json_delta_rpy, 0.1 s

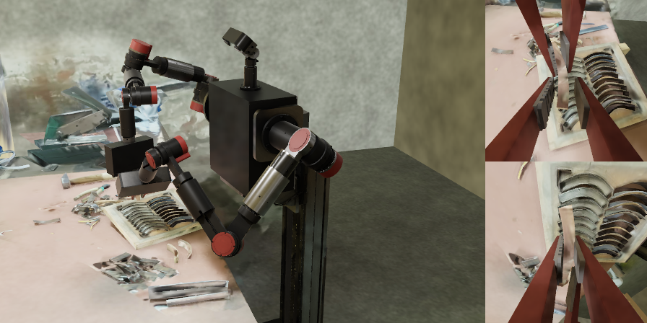R 424 -41 138, -1 0 -100, -97 -26 1, 10. L 420 -6 138, -4 -76 -64, -100 6 0, 22. Base. Head -9 49. Camera 828 1533 814, -41 -84 -34, -90 44 0

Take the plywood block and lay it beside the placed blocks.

{"right": {"grip": 0.00}, "left": {"grip": 0.00}}
